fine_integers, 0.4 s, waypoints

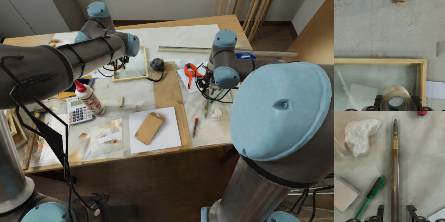R 560 -185 38, 0 0 -100, 14 99 0, 32. L 692 269 52, 1 0 -100, -18 98 0, 42. Camera 65 -13 766, 46 3 -89, 4 -100 -2
55962,-18531,3839,-2143,-31313,49,3213,69175,26869,5235,-2885,31211,-26,4202

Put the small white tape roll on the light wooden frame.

55906,-18532,2874,-2172,-31294,37,3228,69066,26870,4260,-2889,31250,-7,206
